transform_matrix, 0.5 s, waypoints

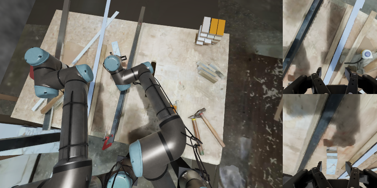R 743 389 140, 51 23 -83, -43 90 -1, 66. L 524 566 230, 3 1 -100, -42 91 0, 66. Camera 330 97 935, 22 10 -97, 14 -99 -7
right matrix: -0.749 -0.426 0.507 0.743 -0.357 0.905 0.232 0.389 -0.558 -0.007 -0.830 0.140; gripper: 0.066
left matrix: -0.905 -0.424 0.026 0.524 -0.424 0.906 0.011 0.566 -0.028 -0.001 -1.000 0.230; gripper: 0.066

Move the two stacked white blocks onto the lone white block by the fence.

done
